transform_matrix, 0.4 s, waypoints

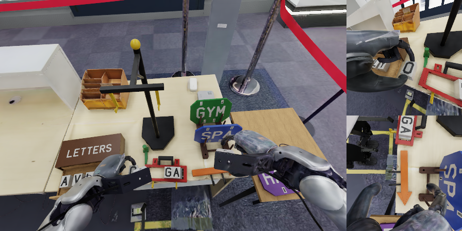R 395 -198 170, 0 32 -95, 100 6 2, 77, tips 72 59 133, 64 161 132, 38 110 68, 21 117 74, -1 120 70. L 386 122 72, 1 -38 -93, -100 -8 2, 33, tips 54 -107 132, 45 -158 139, 17 -115 74, -1 -124 83, -22 -128 77. Camera 227 -36 638, 58 0 -82, -4 -100 -3
right matrix: -0.064 0.998 -0.002 0.395 0.946 0.061 0.319 -0.198 0.318 0.018 -0.948 0.170; gripper: 0.077; thumb: 0.072 0.059 0.133; index: 0.064 0.161 0.132; middle: 0.038 0.110 0.068; ring: 0.021 0.117 0.074; little: -0.001 0.120 0.070
left matrix: 0.085 -0.996 0.011 0.386 -0.923 -0.083 -0.376 0.122 0.376 0.021 -0.926 0.072; gripper: 0.033; thumb: 0.054 -0.107 0.132; index: 0.045 -0.158 0.139; middle: 0.017 -0.115 0.074; ring: -0.001 -0.124 0.083; little: -0.022 -0.128 0.077

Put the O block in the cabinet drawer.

right matrix: -0.064 0.998 -0.002 0.395 0.946 0.061 0.319 -0.198 0.319 0.018 -0.948 0.170; gripper: 0.078; thumb: 0.072 0.060 0.133; index: 0.064 0.162 0.132
left matrix: 0.126 -0.992 0.018 0.388 -0.918 -0.124 -0.376 0.168 0.375 0.031 -0.927 0.070; gripper: 0.000; thumb: 0.054 -0.106 0.132
